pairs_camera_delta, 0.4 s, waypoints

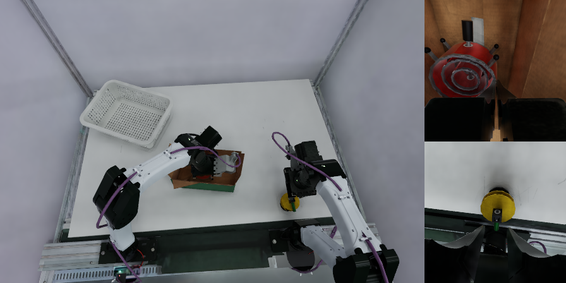R 297 191 864, -2 33 95, 99 -11 6, 39. L -35 126 929, 31 46 83, -3 88 -48, 5. Camera 959, 0 -48 -88

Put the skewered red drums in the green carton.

R: position x=+0 y=+0 z=+0 rotation rx=+0.0 ry=+0.0 rz=-0.1 grip=-1 | L: position x=-4 y=+6 z=+17 rotation rx=+0.2 ry=+0.3 rz=+0.0 grip=-5
